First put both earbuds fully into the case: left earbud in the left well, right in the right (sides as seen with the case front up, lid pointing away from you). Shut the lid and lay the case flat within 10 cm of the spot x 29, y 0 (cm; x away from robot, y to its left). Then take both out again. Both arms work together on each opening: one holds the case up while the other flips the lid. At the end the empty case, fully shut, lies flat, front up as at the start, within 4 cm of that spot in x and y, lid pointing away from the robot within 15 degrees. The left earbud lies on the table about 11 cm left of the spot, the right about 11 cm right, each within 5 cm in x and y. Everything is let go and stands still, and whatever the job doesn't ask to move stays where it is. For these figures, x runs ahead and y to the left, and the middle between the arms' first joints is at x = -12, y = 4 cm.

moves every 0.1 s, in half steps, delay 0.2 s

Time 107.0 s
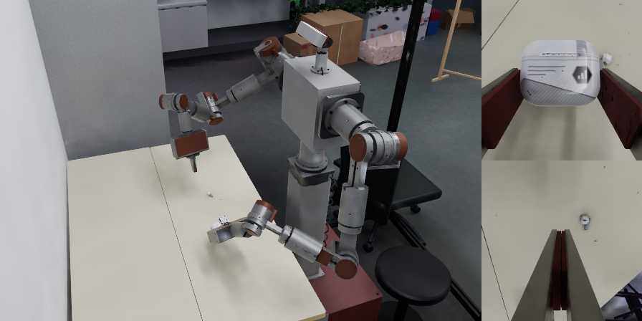C534 R450790658513597478587500550000e468765733 L478804581460562567586500551054e584782516

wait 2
L500500509e495500502
L496506535498502495490e475498507
L492512565494504487490e447492515
L488514589491504484490e426486520
L490514603487504482490e411480527
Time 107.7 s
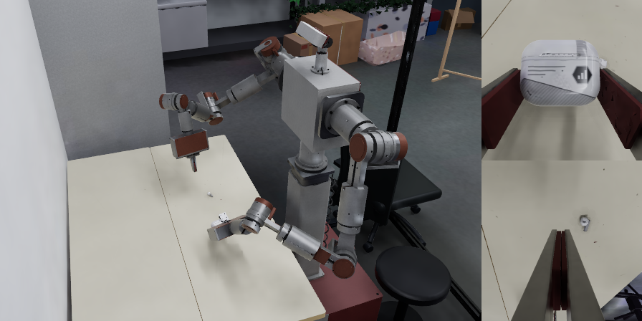C534 R450790659513597478587500550000e468765734 L478805587463564567587497550054e580782517

L492514609482506484490e401474534
L492510604477504488490e400466536
L492510594475502494490e403460537
L493508578473500499490e413458535
L494504560477500502490e427460533
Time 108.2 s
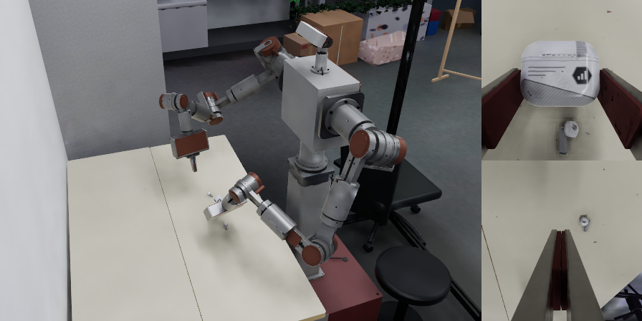C534 R450790659513597478587500550000e468765734 L476809614475578557586491549054e558776524

L493502543482500504490e446468527
L493500523488498503490e468480517
L498498510e487492506
hold
hold
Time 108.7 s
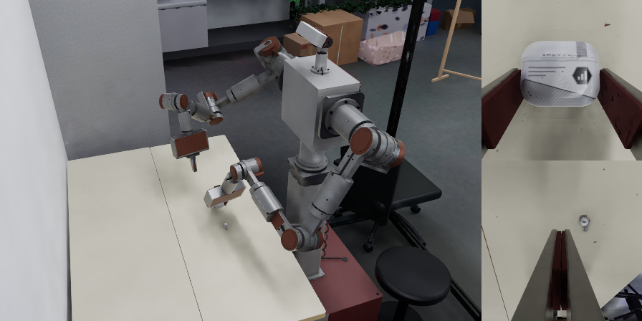C534 R450790659513597478587500550000e468765734 L475811626474586543586500551054e543768531

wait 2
L500502500500484500490
L498504501500468500490
L502506504501464502490e550560563
L501508502501464502490e559566577
L504508505502462499490
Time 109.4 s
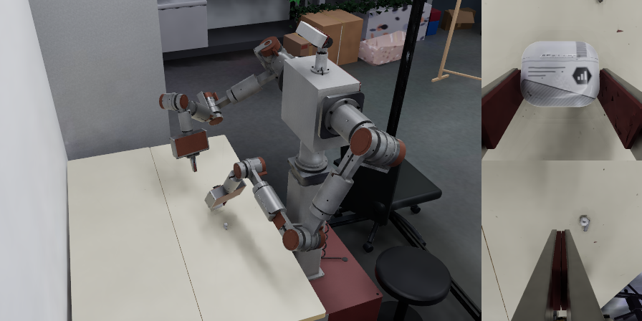C534 R450790659513597478587500550000e468765734 L474811625467587538577501564054e546772535

L502506504502464499490
L501506502500464500490e549540583
L502506504500464500490e555540598
L504506505502462499490
L501506502500462500490
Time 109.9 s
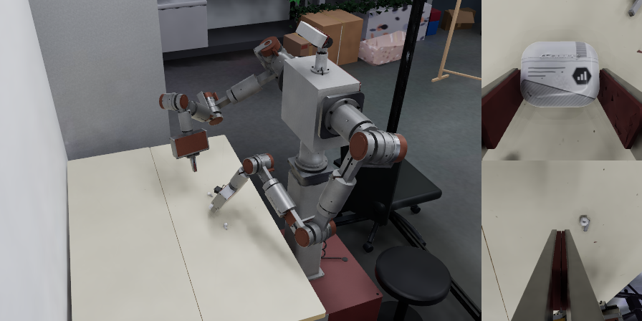C534 R450790659513597478587500550000e468765734 L474813625456586525550501586053e558784554

L501506502500464500490e534512575
L502506504500464500490e535510578
L503506503500462500490
L503506503500462500490
L502506504500464500490
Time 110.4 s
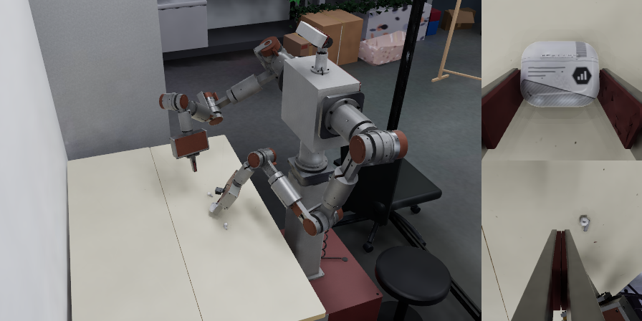C534 R450790659513597478587500550000e468765734 L475814625450586508516501599053e567788573

L501506502500464500490
L501506502500462500490
L501504502500464500490
L501504502499480498490
L498504501
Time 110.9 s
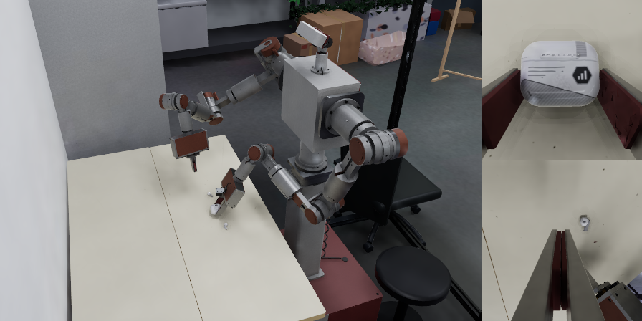C534 R450790659513597478587500550000e468765734 L475816625450586490480500598053e570786586

L500508500
L500510500
L500506500
L500504500e511504506
L500504500e512504508
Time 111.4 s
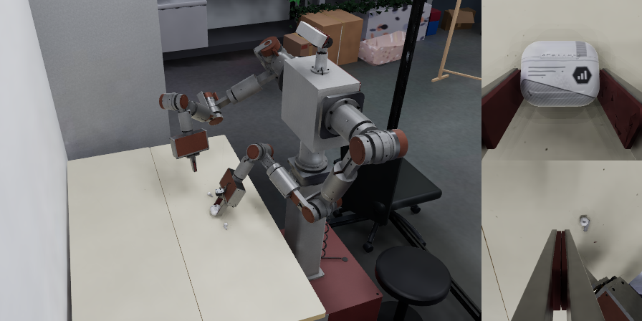C534 R450790659513597478587500550000e468765734 L475817626451586487475501597053e567785586

hold
L500502500500500500514
L500500500501500502513
L500500500501500502509
hold
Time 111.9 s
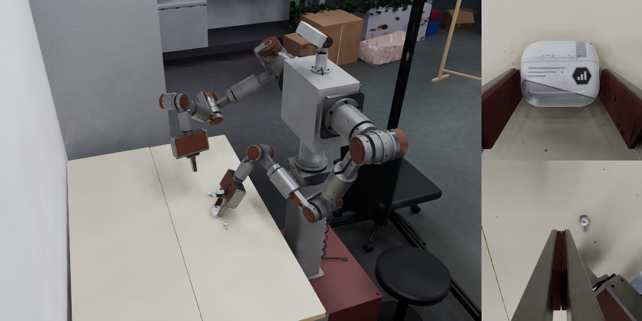C534 R450790659513597478587500550000e468765734 L475818626451586487475501597062e568785586

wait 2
L500488500501500493500
L502476499502500486500
L498476501502500490500
L497478499504502489500
L501474497504500485500
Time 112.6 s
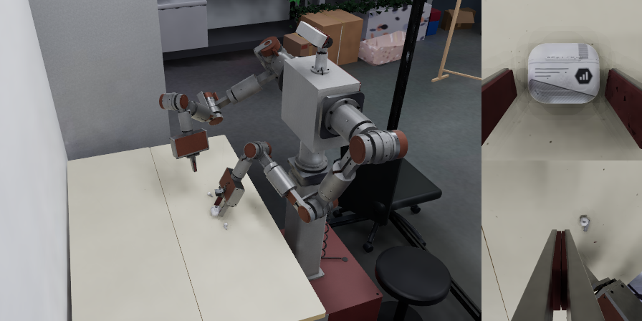C534 R450790659513597478587500550000e468765734 L475816625456589487475501597066e562783584

L500470496504500485500
L498478496502500490500
L498478496501500493500
L502474495503500492500
L502472495503500492500
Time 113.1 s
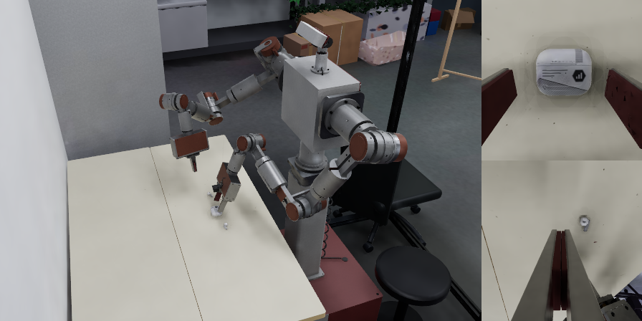C534 R450790659513597478587500550000e468765734 L476810625466594491475501597066e550777580

L502472495502500490500
L501472493500500491500
L499470494501500493500
L500480496
L499492498
